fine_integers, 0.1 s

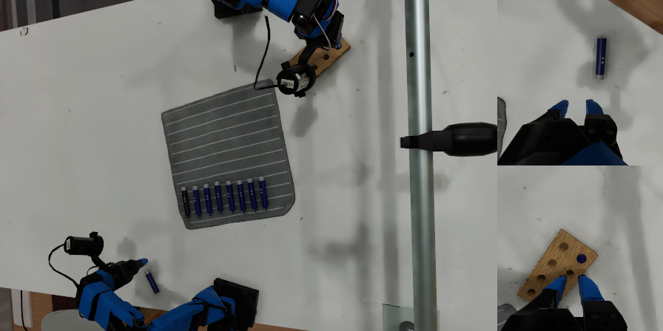R -195 -197 60, -4 2 -100, -97 23 5, 14. L 217 255 56, 0 0 -100, 85 53 0, 23. Camera -263 -25 665, 34 7 -94, -94 -1 -34
-19474,-19657,5975,19366,-24508,-694,1401,21709,25532,5551,-15136,-27482,-11,2294

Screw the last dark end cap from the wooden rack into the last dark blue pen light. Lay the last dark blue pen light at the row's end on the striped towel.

-19819,-20119,5485,19992,-24124,-344,1419,22077,28632,5678,-14695,-27828,-60,2399
